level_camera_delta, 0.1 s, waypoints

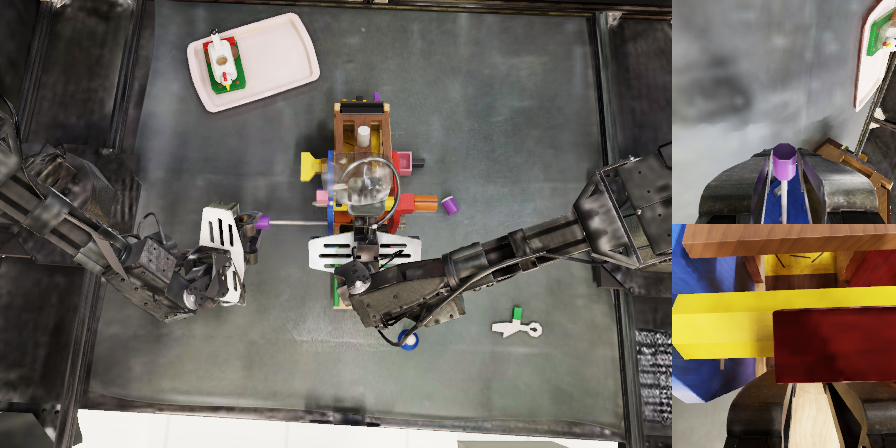R 36 777 196, 1 79 61, 100 0 -2, 10. L -131 807 208, 26 70 66, 1 -69 73, 19. Camera 863, 0 97 25, 100 0 0

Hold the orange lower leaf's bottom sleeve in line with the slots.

R500500500501499500495 L502500500501500500481
